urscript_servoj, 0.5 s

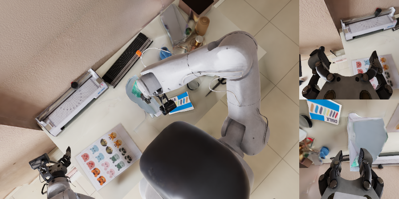R joints 56 -74 -63 -113 -87 -36 -24, 354 -156 185, 0 0 -100, 14 99 0, 49. L joints 83 -85 -116 -117 62 -33 -69, 460 338 186, 79 -22 -58, -27 -96 1, 121. Camera 187 18 1236, 15 -14 -98, -70 -72 0
servoj([0.9788, -1.2923, -1.1058, -1.9677, -1.5191, -0.6314, -0.4167]) # right
rq_move(150) # right
servoj([1.4478, -1.4851, -2.0231, -2.0443, 1.0749, -0.5788, -1.2074]) # left
rq_move(0) # left

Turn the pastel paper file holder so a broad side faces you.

servoj([0.9798, -1.3120, -1.1206, -1.9670, -1.5063, -0.6126, -0.4063]) # right
rq_move(255) # right
